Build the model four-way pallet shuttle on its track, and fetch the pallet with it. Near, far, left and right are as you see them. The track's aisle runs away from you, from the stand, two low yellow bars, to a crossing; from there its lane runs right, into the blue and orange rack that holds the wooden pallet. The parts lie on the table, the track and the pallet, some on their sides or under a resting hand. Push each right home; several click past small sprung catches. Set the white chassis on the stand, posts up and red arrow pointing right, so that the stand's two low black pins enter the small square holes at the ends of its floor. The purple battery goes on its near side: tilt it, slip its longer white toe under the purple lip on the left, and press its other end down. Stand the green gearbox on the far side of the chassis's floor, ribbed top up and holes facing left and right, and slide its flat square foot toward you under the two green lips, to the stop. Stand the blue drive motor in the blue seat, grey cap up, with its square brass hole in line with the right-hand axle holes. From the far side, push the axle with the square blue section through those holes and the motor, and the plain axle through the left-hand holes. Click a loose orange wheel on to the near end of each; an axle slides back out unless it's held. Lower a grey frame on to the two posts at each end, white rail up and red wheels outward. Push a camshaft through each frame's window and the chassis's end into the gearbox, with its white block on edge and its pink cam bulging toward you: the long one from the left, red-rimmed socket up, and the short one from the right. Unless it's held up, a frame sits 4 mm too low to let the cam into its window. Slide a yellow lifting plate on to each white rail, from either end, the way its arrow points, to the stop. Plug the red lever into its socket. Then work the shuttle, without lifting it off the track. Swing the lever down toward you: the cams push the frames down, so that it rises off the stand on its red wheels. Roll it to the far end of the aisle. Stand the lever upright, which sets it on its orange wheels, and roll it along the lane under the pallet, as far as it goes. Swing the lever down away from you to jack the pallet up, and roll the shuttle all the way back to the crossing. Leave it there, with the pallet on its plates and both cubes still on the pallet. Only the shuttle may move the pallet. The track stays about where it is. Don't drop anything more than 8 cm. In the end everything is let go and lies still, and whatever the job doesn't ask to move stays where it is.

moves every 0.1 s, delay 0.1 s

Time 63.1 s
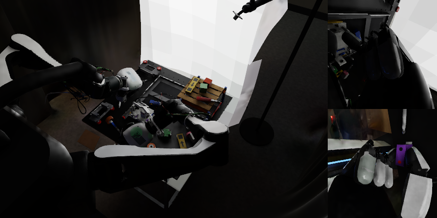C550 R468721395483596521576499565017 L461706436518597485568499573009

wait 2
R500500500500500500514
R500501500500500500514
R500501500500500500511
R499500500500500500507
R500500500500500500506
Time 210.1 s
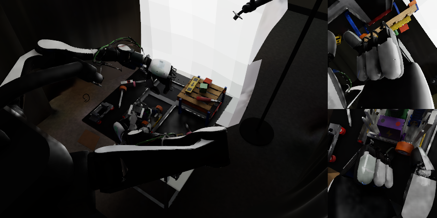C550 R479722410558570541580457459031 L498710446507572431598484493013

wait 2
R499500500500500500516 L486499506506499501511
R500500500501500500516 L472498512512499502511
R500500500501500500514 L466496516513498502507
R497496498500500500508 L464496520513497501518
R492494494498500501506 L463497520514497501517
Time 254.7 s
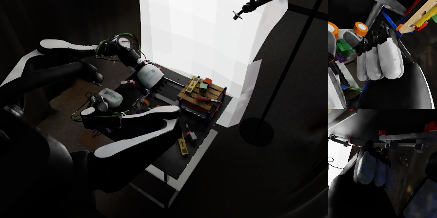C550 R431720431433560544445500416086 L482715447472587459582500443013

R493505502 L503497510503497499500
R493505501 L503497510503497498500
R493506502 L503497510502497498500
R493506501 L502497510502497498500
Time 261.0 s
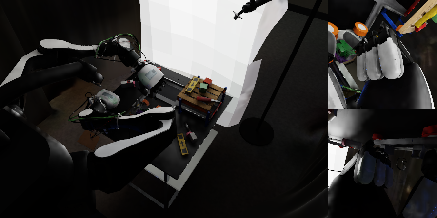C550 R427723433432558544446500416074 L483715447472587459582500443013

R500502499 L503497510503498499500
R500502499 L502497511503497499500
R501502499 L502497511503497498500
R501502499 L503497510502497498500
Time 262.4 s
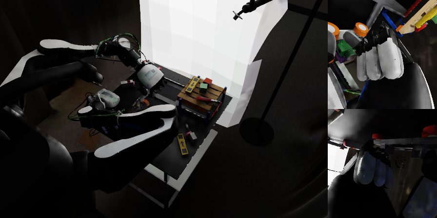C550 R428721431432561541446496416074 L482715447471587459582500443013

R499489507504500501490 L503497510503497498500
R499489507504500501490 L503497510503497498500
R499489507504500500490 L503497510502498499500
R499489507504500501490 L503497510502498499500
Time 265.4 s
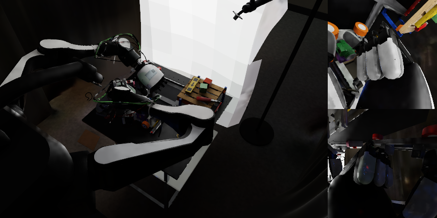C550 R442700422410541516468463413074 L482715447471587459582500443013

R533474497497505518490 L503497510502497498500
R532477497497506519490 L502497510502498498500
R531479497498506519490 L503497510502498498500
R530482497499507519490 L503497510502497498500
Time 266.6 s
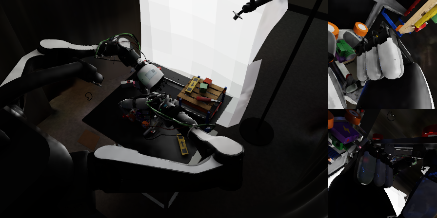C550 R469689411411476539485435426074 L482715447472587459582500443013

R517497496501511508490 L503497510503498498500
R517494497499515512490 L502497510502498498500
R518495494500515512490 L502497510502497498500
R521500491500516508490 L503497510502497498500
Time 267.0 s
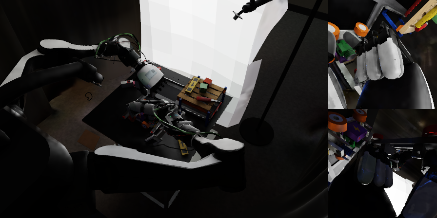C550 R476690409422466553481432429074 L482715447471587459582500443013

R523503491499517507490 L503497510503497498500
R521503492498517507490 L506486500500495496509
R518503492499515505490 L508476489497494494509
R512501494500511503490 L507475488497495494506
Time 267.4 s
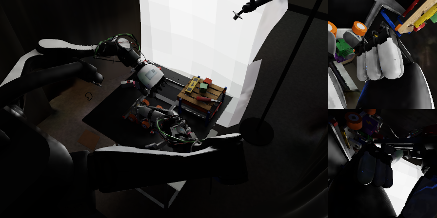C550 R485693405439463571470428437074 L483712443474586456584497445014

R510501495500510502490 L507475487497494494518
R509502495500511502490 L508475486496492493518
R510503495499512502490 L509473482495492492514
R504500497500507502490 L506481492498494495509
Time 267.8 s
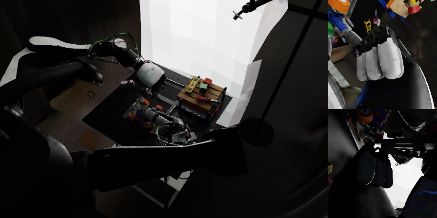C550 R491696402452465581462426445074 L486704434483583447586486450025

R504501498500506502490 L506483490497493495517
R506505497500509501490 L508481485496492493516
R507507497499510501490 L508480481495492493512
R501504498500506502490 L506485489497494495509
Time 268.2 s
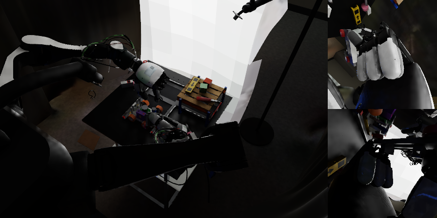C550 R496700401464468587455424453074 L488698424491579439587477457036

R496498501501502502490 L506489493498494495507
R495495502 L506491494498493495506
R495493503503499502490 L505492494497493496505
R495493503503498501490 L504494495498495497505
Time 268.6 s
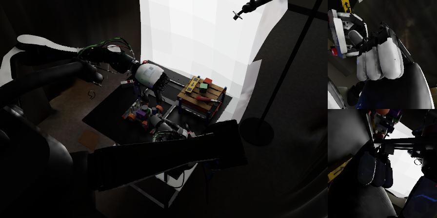C550 R496701400466468589454423455074 L489694418498576435588470462038

R495494503502498501490 L505495499499495498500
R495494503 L504496502500495498500
R495494503 L504496503500495498500
R496494503503499501490 L504496503500496498500
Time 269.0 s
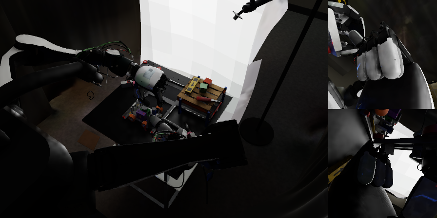C550 R495701400466469589455423455074 L490693414501573432588467465038

R496494503503499501490 L504496503500496498500
R496494503503499501490 L504497503500495498500
R495494503 L503498506501496499500
R496494503 L502499508501497499500
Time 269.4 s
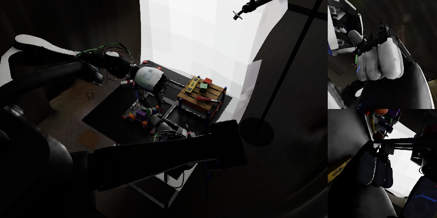C550 R495701400466468588454423455074 L491692411503572430588464467038

R496494503 L502499511502497499500
R496494503 L502499511502496500500
R496494503 L502499511502496500500
R495494503 L502499511503497499500
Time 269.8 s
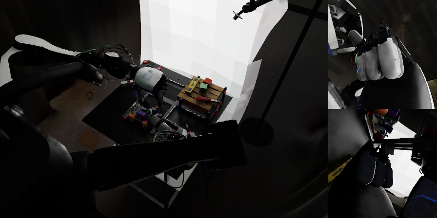C550 R495701400466467588455424454074 L491692412503571430588464468038

R497496502 L503499511503497499500
R498497502 L503498510502497499500
R498497501 L503498510502497500500
R498497501 L503499510502497500500
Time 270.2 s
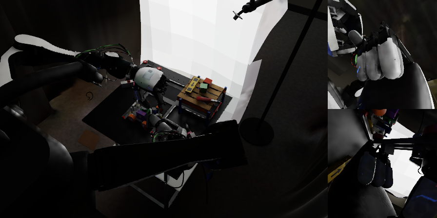C550 R495700400466467588455424454074 L491692411503571430588465468038

R498497501 L503499511503497499500
R499497501 L503499511503497499500
R498497501 L503499511502497499500
R499498501 L503498511502497499500
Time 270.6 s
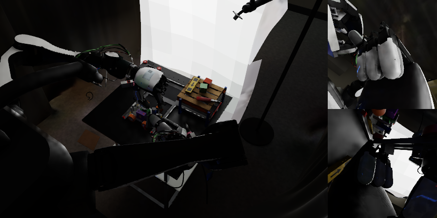C550 R495700400466467588455424453074 L491692412503572430588465468038

R499498501 L503498510502497499500
R499498501 L503498510502497499500
R499498501 L503499511502497500500
R499498501 L503499511502496500500
L503499511503497499500
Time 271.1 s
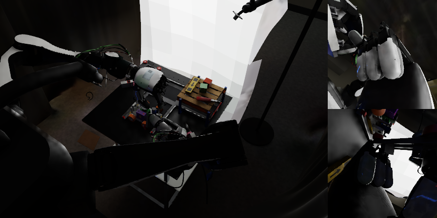C550 R495700400466466588455424453074 L491692411503571430588465468038

L503498510503497499500
L503498511502497499500
L503499511502497499500
L503499511502497499500
L503499510502497499500
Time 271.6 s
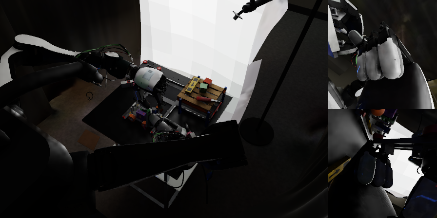C550 R495700400466466587455424453074 L491692411503571430588464467038

L503498510502496499500
L503499511502496500500
L502499511503497500500
L503499511503497499500
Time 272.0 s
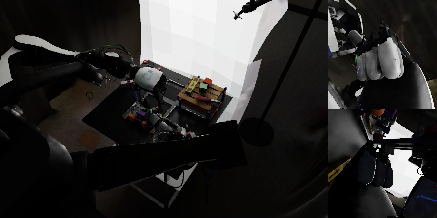C550 R495700400466466587455424453073 L491692411503572430588465468038

L503499511502497499500
L503499510502497500500
L503498511502497500500
L503498511503497499500
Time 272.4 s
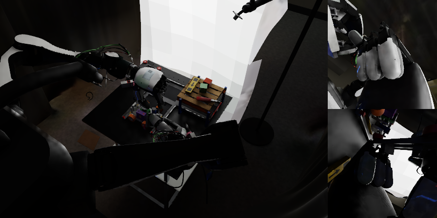C550 R495700400466466587455424453073 L490692411503571430588465467038

L503499510502497499500
L503499510502497499500
L503503508505496499485
L504506504507496499485
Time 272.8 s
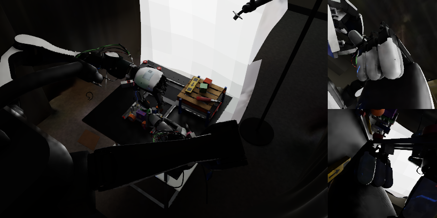C550 R495700400466466587455424453073 L491692412504573432588464467037

L503508501505496499490
L502507501503497499500
L502504504502497500500
L502503506502497500500
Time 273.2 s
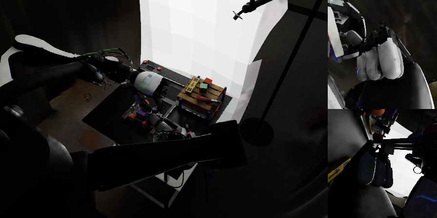C550 R495700400466466587455424453073 L491695409505575434588465467028

L503504505502497500500
L503504505502497500500
L503504505502497500500
L503504504502497500500
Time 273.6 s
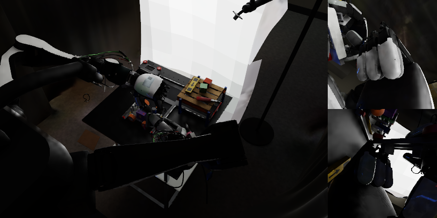C550 R495700400466466587455424453073 L491697408505575434588465467028

L503504505502497500500
L503502506502498499474
L503501508502498499474
L503500510502497500486
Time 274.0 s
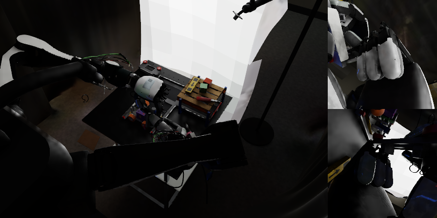C550 R494700400465466587456424453073 L491698407505575434588465467013

L502500510503497500490
L503500510503497500490
L503499510503498500490
L503500510503498500490
L503500510503497499490
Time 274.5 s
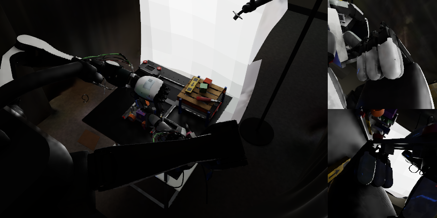C550 R494700400465466587456424453073 L491698407505575434588465467013

L503500509502497499490
L502500510502497500490
L502500510502497500490
L502499510503497500490
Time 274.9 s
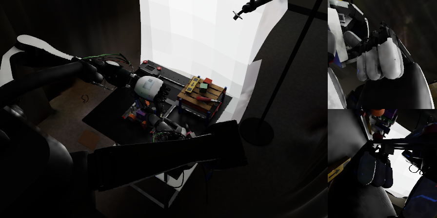C550 R494700400465466587455424453073 L491698407505575434588465467013

L502500510503497500490
L502500510502498500490
L503499510502498500490
L503500510503497500490
L503499509503497499490
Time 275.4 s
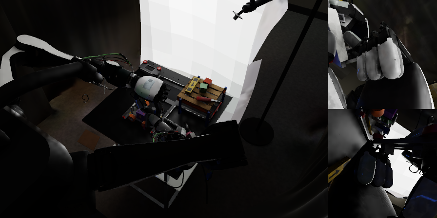C550 R494700400465466587456424453073 L491698407505575434588465467013

L503499509502497499490
L502500510502498500490
L502500510502498500491
L502500510502497500491
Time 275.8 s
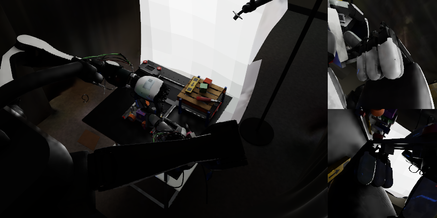C550 R494700400465466587456424453073 L491698407505575434588465467013

L503499509502497499491
L503500509503497499491
L502500510503497500491
L502500510502498500491
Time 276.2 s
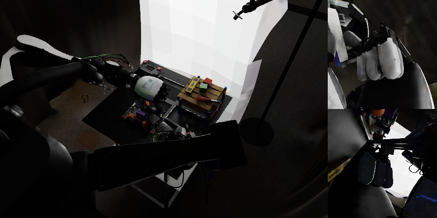C550 R494700400465466587455424453073 L491698407506575434588465467013

L502499510502498500491
L502500510502497500491
L503500509503498499491
L503500509503498500491
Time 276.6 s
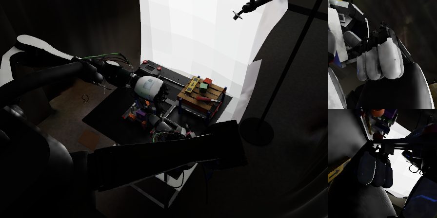C550 R494700400465466587456424453073 L491698407505575434588465467013

L502500510502497500491
L503500509502497499491
R500500501500500500518 L502500510502497500491
R500500501500500500518 L502500510503497500491
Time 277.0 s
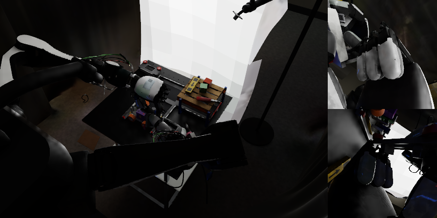C550 R494700400465466587455424453073 L491698407505575434588465467013

R500500500500500500515 L503499510503497500491
R499501499499499500509 L503499510502498500491
R499501499499499500506 L502499510502498499491
R499501499499499500505 L503499510502498499491
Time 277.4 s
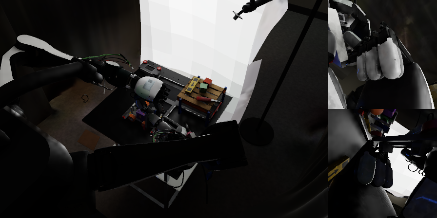C550 R495699401466465587455424452082 L491698406504575434588465467013

L503499510502497500491
L503499511502497500491
R501504494 L503499510502497499491
R503505490 L503499510502497499491
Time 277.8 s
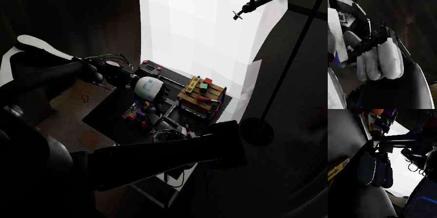C550 R495699400466465587456424452083 L491698406505575434588465467013

R504507488 L503499510502497500491
R504505492 L503498510502497500491
R503504493 L503499511503497499491
R503503493 L503499511503497499491
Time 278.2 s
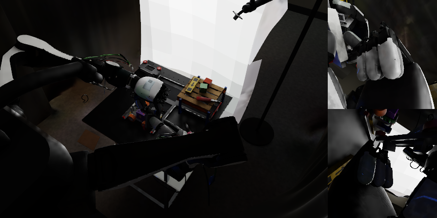C550 R496700397466465587456424452083 L491698406505575434588465467013

R503504492 L502499510502497500491
R503504493 L502499510502497500491
R503505493 L503499510502497500491
R502504494 L503499510502497500491
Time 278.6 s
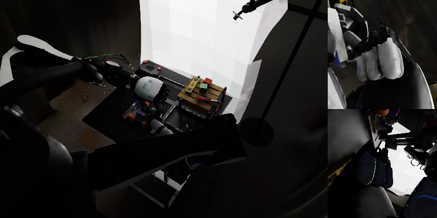C550 R497701395465465587456424452083 L491699407505575434588466467013

R501503496 L503499510502497499491
R500502498 L503499511502497499491
L502499510502497500491
L502498510502497500491
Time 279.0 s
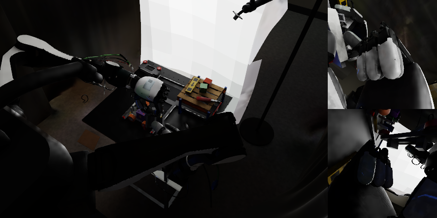C550 R497702394465465587456424452083 L491698406505575434588465467013

L502499511503497500491
L503499510502498499491
L503498510502498499491
L503498510502497499491
